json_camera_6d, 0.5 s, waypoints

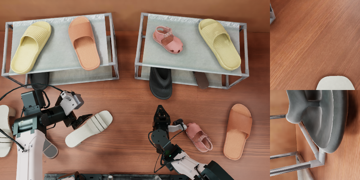R 112 88 889, 0 -81 59, -2 59 81, 36. L -204 61 779, 66 -22 72, 56 79 -27, 93. Camera 969, 0 -28 -96
{"right": {"position": [0.112, 0.088, 0.889], "rotation": [1.000, 0.011, 0.021, -0.023, 0.589, 0.808], "gripper": 0.036}, "left": {"position": [-0.204, 0.061, 0.779], "rotation": [0.508, -0.576, -0.641, 0.558, 0.787, -0.265], "gripper": 0.093}}

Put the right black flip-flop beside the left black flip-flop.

{"right": {"position": [0.122, 0.101, 0.900], "rotation": [1.000, 0.028, -0.013, -0.007, 0.616, 0.788], "gripper": 0.036}, "left": {"position": [-0.200, 0.058, 0.769], "rotation": [0.514, -0.545, -0.663, 0.542, 0.805, -0.241], "gripper": 0.093}}
